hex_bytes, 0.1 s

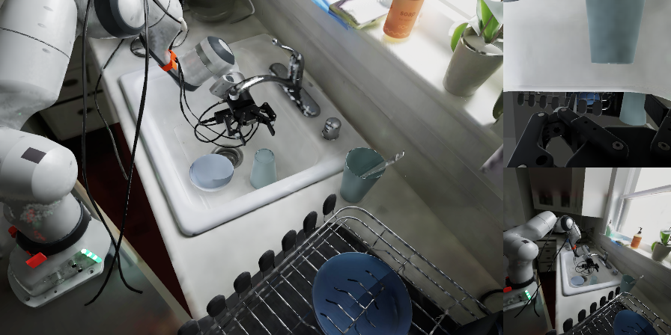R 24 754 631, 41 20 -89, 91 1 42, 88. Camera 932, 0 82 58, 100 0 0

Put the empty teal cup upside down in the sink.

done
